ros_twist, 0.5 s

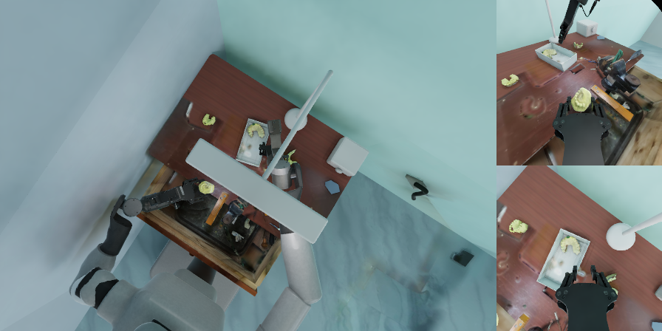R 616 51 74, 37 31 -87, 64 -77 0, 34. L 343 174 57, 67 -58 -46, -65 -76 1, 49. Camera 450 41 1199, 5 3 -100, 54 -84 0

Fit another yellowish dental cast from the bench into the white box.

right_twist: {linear: {x: -0.001, y: -0.074, z: -0.005}, angular: {x: -0.06, y: 0.08, z: -0.07}}
right_gripper: {position: 0.034}
left_twist: {linear: {x: 0.144, y: -0.024, z: 0.022}, angular: {x: 0.04, y: 0.05, z: 0.01}}
left_gripper: {position: 0.037}
